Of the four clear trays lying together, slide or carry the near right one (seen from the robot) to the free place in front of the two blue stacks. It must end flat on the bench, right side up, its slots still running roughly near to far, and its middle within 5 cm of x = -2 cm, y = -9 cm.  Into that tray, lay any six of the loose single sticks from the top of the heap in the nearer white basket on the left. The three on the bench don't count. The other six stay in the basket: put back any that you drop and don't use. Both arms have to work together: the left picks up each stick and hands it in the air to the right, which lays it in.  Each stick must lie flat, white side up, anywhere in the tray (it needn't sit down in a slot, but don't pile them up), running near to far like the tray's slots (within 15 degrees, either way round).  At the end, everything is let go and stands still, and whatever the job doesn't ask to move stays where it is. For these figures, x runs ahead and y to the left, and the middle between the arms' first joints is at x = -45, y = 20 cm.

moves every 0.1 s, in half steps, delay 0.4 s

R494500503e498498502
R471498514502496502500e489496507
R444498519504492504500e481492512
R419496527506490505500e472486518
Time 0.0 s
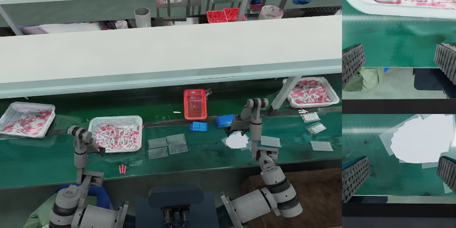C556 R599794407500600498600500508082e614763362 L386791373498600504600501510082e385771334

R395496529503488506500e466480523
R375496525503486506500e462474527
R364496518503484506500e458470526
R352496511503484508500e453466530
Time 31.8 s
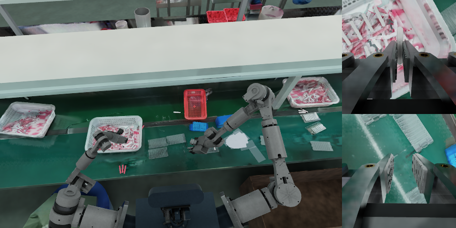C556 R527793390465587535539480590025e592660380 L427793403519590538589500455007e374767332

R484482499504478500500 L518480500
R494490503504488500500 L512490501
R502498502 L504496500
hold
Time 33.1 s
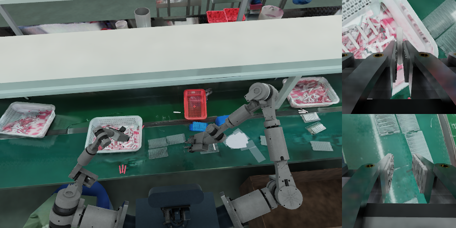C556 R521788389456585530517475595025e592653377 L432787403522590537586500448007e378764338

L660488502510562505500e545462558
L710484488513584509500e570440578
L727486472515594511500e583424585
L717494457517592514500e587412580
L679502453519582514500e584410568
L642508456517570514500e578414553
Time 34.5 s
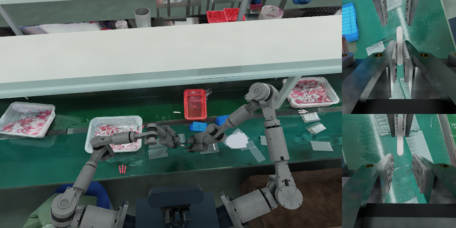C556 R521787389456585530517475595025e592653377 L510786390540590516482525405007e409733365

R492500499
R490500499
R492500501
R492502501
R494502499
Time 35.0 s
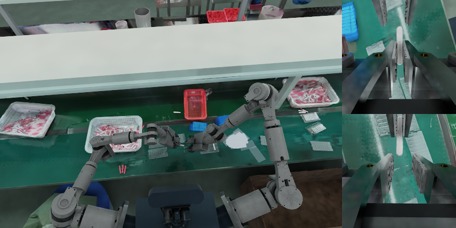C556 R521787389456585530517475595023e591653377 L510786390540590516482525405007e409733365

R494500499
R494500499
R496500500
R496500500
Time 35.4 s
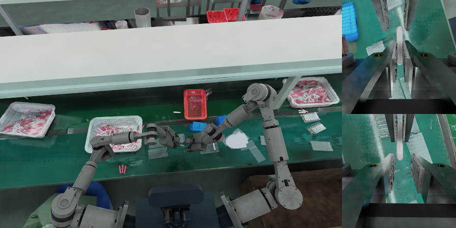C556 R519788389456585530517475595021e589653377 L510786390540590516482525405007e409733365

R496500500
R494500499
R494500501
R496500502
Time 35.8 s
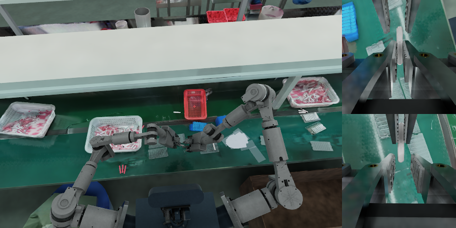C556 R519788389456585530517475595021e588653376 L510786390540590516482525405007e409733365

R496500500
R496500500500500500495
R496500500500500500495
R498502500500500500493
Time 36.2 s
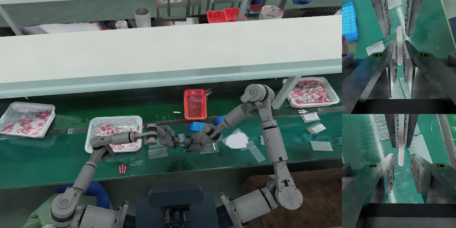C556 R517788389456585530517475595021e587653376 L510786390540590516482525405007e409733365

R498500500500500500494
R500500500500500500495
R500500500500500500495
R500500500500500500495
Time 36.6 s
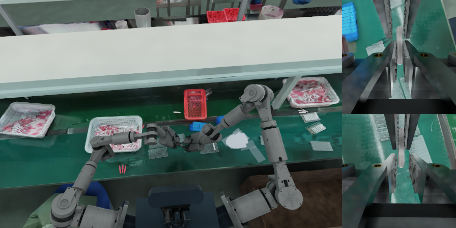C556 R517788389456585530517475595015e587653376 L510786390540590516482525405007e409733365

R500500500500500500495
R500500500500500500495
R500500500500500500495
R500500500500500500495 L500500500500500500516
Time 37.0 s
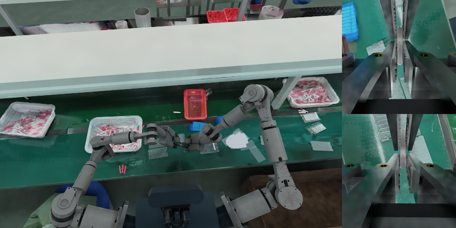C556 R517788389456585530517475595007e586653376 L510786390540590516483525405007e409733365

R500500500500500500507 L500500500500500500516
R508492499 L492492501500500500512
R516484497 L484484505
R520480498 L482480504
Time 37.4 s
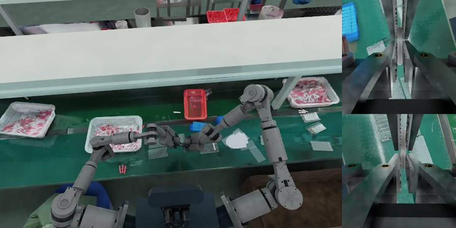C556 R517788389456585530517476595006e587653376 L510786390540590517483525405008e408733365

R520482498 L484482503
R510490501 L492490503
L498496502
hold
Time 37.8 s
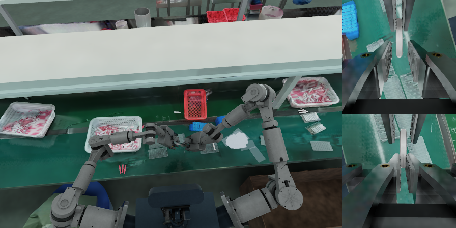C556 R519785389456585530517475595006e588651375 L507784390540590516483524405021e407732365

hold
R504506504498508502500e507510507
R517524517490528505500e524536524
R539548534479556508500e549568542
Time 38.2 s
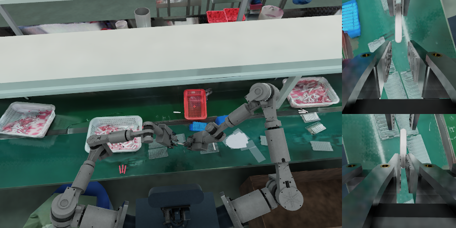C556 R520784388456585530517476595007e591650375 L506783390540590516483525405021e405732366

R567568542473578510500e570594550
R595584538469590507500e584610545
R622596527468596501500e594616532
R643598512468594497500e595610518
R647590497472586494500e590596506
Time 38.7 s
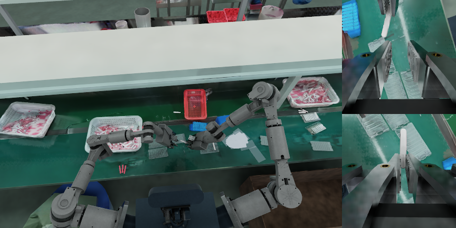C556 R526790394461586534546486588007e598659380 L506783390540590516483525405021e405732366

R626570487479568490500e571574496
R578542485486540495500e543544496
R529518492496514498500e516516497
R506502501
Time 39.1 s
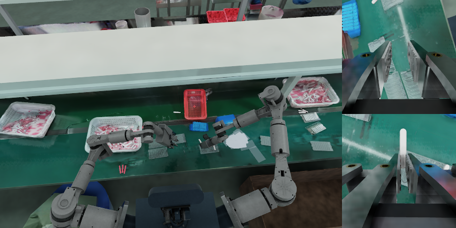C556 R554810399486593533593501537007e616681386 L506783390540590516483525405021e405732366

hold
hold
hold
L497500506500496500500e500504498
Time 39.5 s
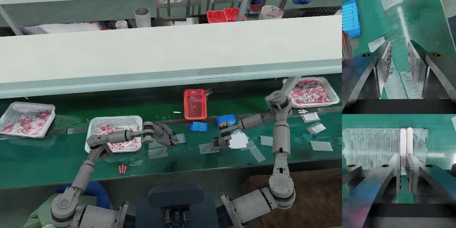C556 R568818397498596527599499512007e624690385 L506783390540590516483525405021e405732366

L490494523500486498500e499514494
L478490542499470492500e493530487
L461488561497454488500e488546479
L441490575497440488500e488556473
L420494585495430486500e489562467
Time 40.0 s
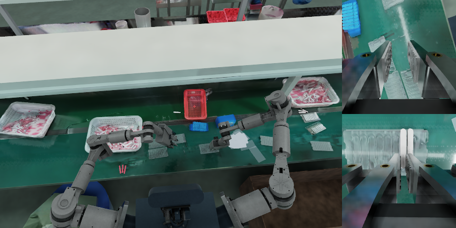C556 R568818397498596527599499512007e624690385 L506782392540590517485525404021e405733365

L392506587491420483500e486570459
L363518580490412481500e484574452
L344528565487410483500e484570448
L331542546485408485500e488564449
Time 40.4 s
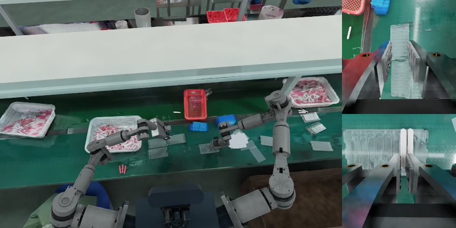C556 R568818397498596527599499512007e624690385 L495779407537587532525523406021e403742361

L331550526487412487500e488558449
L343554500487422489500e490552451
L363550488489434493500e492542457
L395542481490448495500e495530465
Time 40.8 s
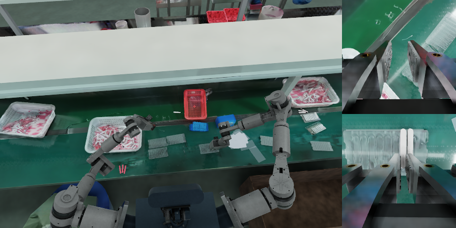C556 R568818397498596527599499512007e624690385 L464783424522586545581510442021e400756351

L441526485494472497500e498518480
L478510494498490500500e499508492
hold
hold
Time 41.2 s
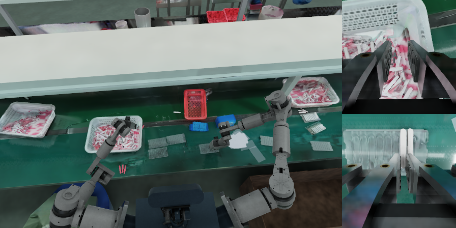C556 R568818397498596527599499512007e624690385 L431793424502590544600500494021e398766342

hold
hold
R496502498 L500512502
R494504497498498500500 L500524504
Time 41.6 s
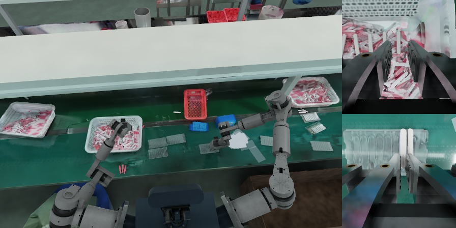C556 R568818397498596527599499512007e624690386 L426796423499590543600500503021e398768340

R494504497 L500524502
L498526502
L500526504e476502494
L500524502e474498496
R500500500500500500514 L498524502
R498500500500500500513 L496526504
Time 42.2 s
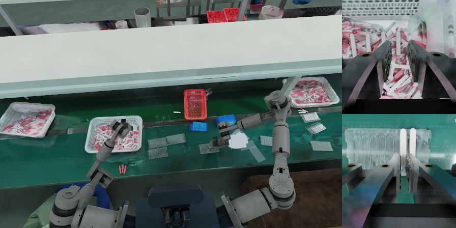C556 R567818397498596527599499513007e624690386 L426800424499590543600500503021e397769338

R500500500500500500510 L498524502
R496488500500498500510 L500524502
R492478499502494500508 L500526504
R490476501502494500506e488472499 L498526502e482500494
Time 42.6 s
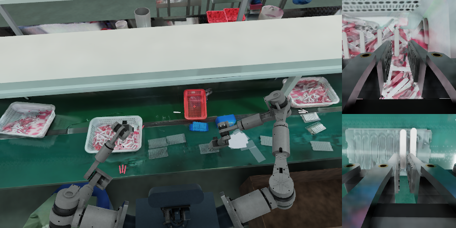C556 R567818397498596527599499513013e624690386 L427805424499590543600499503021e395769337

R484480499502490498500e478474502 L500524502e480500496
R478484498504484496500 L496526504
R476488496504482496500 L498524504
R476488496504482498500 L500518500
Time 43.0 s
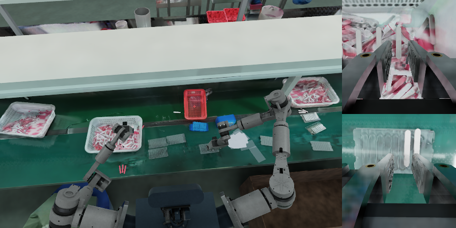C556 R566815396497596527599499515024e623689386 L426810425499590543600500503021e394771335

R474488496502484498500 L500512500
R474488494502484498500 L500508500500502500495
R474488496504482498500 L500502498500502500495
R476488496504482498500 L500500498500500500493
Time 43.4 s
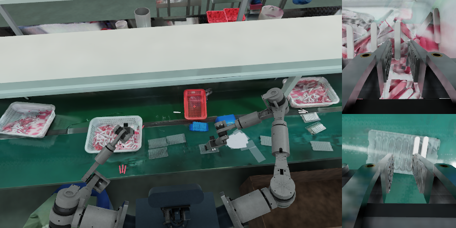C556 R561812396496596529597497526024e619685386 L426815426499590543600500503021e392771335

R476486496504484498500e472482502 L498502498500500500494e488494505
R474486496504484498500e470478499 L500502498500500500495e486494505
R474486496504482498500 L498502500498500500495
R476488496504482498500 L500502500498500500495
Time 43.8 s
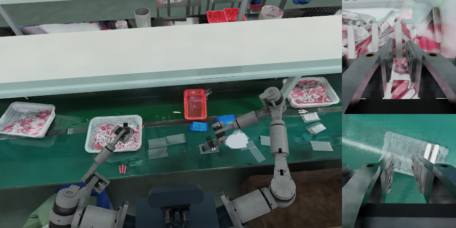C556 R556810395493595530592495538024e615683387 L426815427499590544600500502016e391771334

R476488496504484498500 L500500498500500500495
R476488496504484498500 L502490498500500500495
R474488496506482499500 L502480498500500500495
R474488496506482501500 L502474500500500500495
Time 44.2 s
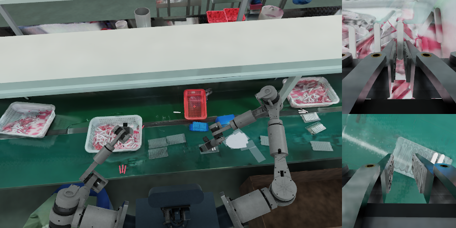C556 R551807394491594532587492549024e610680387 L425815427499590544600500502008e390770335

R474488494504482500500 L500472502500500500507
R486492497502490498500e478480496 L500482502
R484492497502490500500e476478496 L504484498500508500500
R476488498504484500500 L508480495500514500500
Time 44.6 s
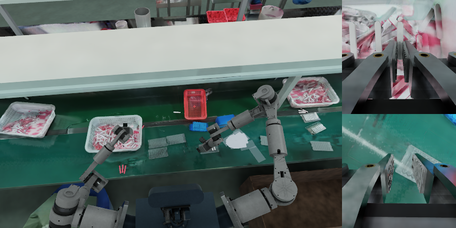C556 R545804393486593535579489561024e606677386 L426813425499591542600500502007e390770336

R476486496504484498500 L506478495500516500500
R476486496506484501500 L506478495500516500500
R474486496506482501500 L506478495502516500500
R476486494504480500500 L508478495502516500500
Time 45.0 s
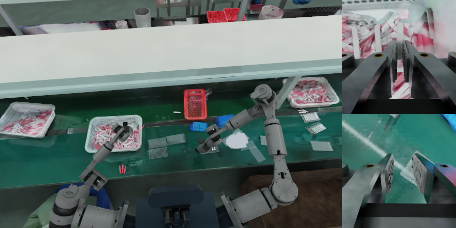C556 R542802393484592535573488567024e603674386 L427810425501591542600500498007e389768337

R476484496504480500500 L508478495500516500500
R478484498506480501500e487476493 L508478495500516500500
R478486498506480501500e487476493 L506478497500516500500
R480484496506480501500 L506478495500516500500
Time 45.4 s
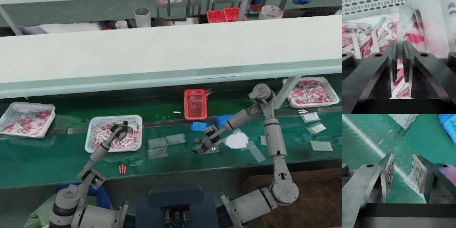C556 R536799392479591536564485576024e600672385 L428805424506590542599500486007e387767338

R480482496506478503500 L506476495500516500500
R478482496506478503500 L506476495500516500500
R480482496506478503500 L506478497500514500500
R478480496506476503500 L508478495500516500500
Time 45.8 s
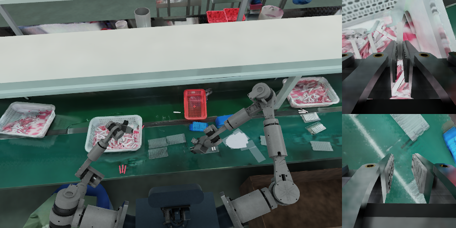C556 R532796391473589536551482584024e599668384 L430801422511591541596500474007e384765339

R482482498506480503500e497474490 L508476495502516500500
R480482498504480502500e497474490 L510478495502516498500
R480482496504476502500 L514480495500518500500
R480482498506478505500 L516480495500518500500
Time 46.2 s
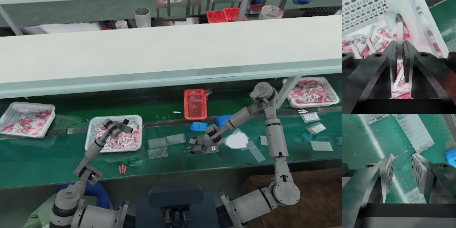C556 R526792390464587534534479592024e599664383 L432796421517591539592500461007e382763341

R490488501504488502500 L510486499500510500500
Re494492495
hold
hold
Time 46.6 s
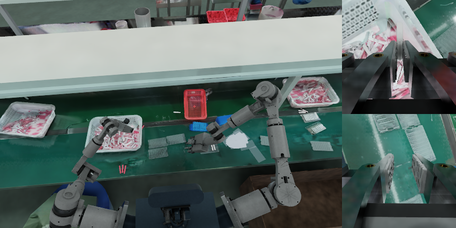C556 R522788389457585530518476595024e600660381 L435791419522590537586500449007e381761343

hold
hold
L522496500502508500500e506496505
L585486495506532503500e520484522
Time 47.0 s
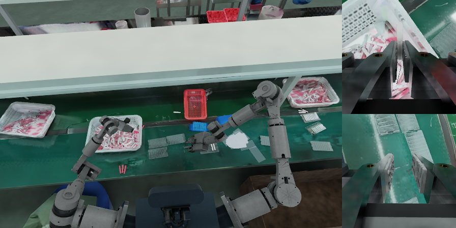C556 R522787389456585530517476595024e600659380 L436791419522590537585500448007e382759345

L656476483512560505500e540464544
L708470462515580507500e559448557
L716474434517588512500e571436562
L704484413519590514500e575428559
L679496403519586516500e576424551
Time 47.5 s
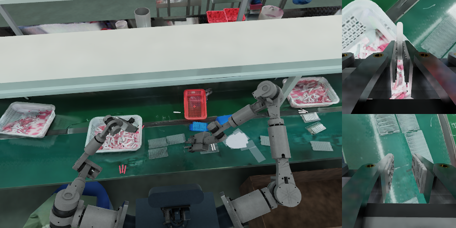C556 R522787389456585530517476595024e600659380 L453788418529589535570504429007e386755349

L636508409515572515500e571430540
L591512428511554513500e556442529
L548508458507532509500e533464515
L515504485504512504500e514484505
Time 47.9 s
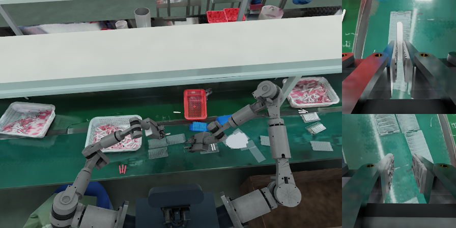C556 R522787389456585530517476595024e600659380 L493785403540589524518518403007e398744359

hold
hold
hold
hold
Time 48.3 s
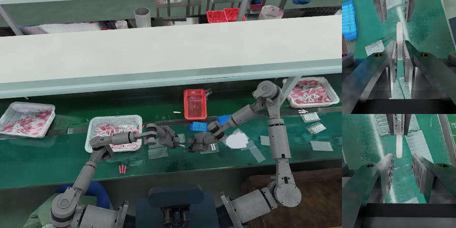C556 R522787389456585530517476595024e600659380 L510787389540590516482525405007e408734365

R496502500500500500496
R492502499
R492500499
R492500499
R492500499
R494500499
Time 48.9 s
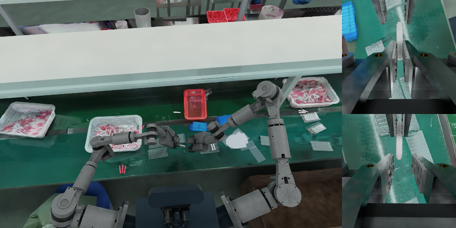C556 R521788389456585530517476595023e599659380 L510787389540590516482525405007e409733365

R494500499
R494500499
R494500499
R496502500
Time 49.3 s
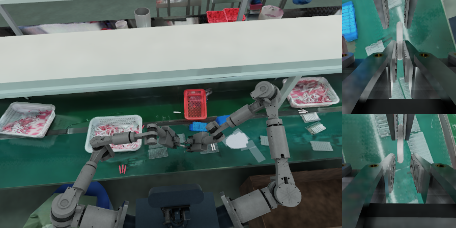C556 R520788389456585530517476595020e598659380 L510787389540590516482525405007e409733365

R496502500
R496500498e486494497
R494500499e484492495
R494500499
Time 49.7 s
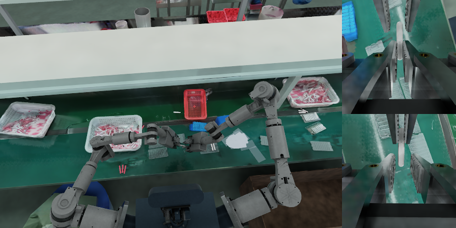C556 R518788389456585530517475595020e596659380 L510787389540590516482525405007e409733365

hold
R496500500500500500495
R494500499500500500495
R496500500500500500493
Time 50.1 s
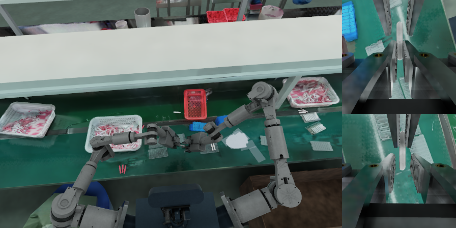C556 R517788389456585530517476595020e595658380 L510787389540590516482525405007e409733365

R500500500500500500494
R500500500500500500495
R500500500500500500495
R500500500500500500495
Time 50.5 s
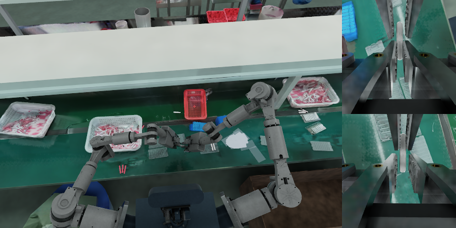C556 R516788389456585530517476595015e594658380 L510787389540590516482525405007e409733365

R500500500500500500495
R500500500500500500495
R500500500500500500495
R500500500500500500495 L500500500500500500516
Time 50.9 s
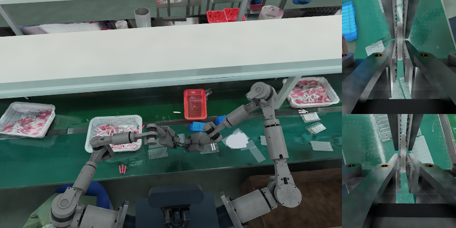C556 R516788389456585530517476595007e594658380 L510787390540590516482525405007e409733365

R500500500500500500507 L500498502500500500516
R510490499 L492490503500500500512
R518484498 L484484503
R518480498 L482480504
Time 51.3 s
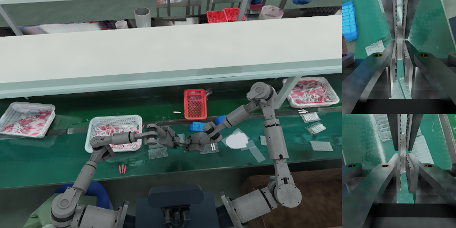C556 R516788389456585530517476595006e594658380 L510787390540590516483525405008e408733365

R518482498 L484482505
R510490501 L492490503
R502496500 L498496500
R500500500
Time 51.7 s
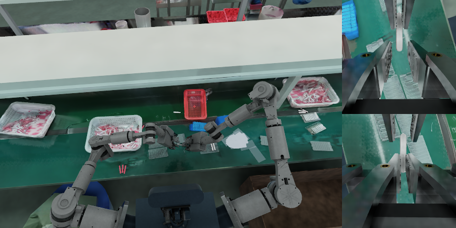C556 R519785388456585530517476595007e596656379 L507784390540590516482524405021e407732365

hold
hold
R504504504498506500500e502506502
R515516513494520501500e511522511
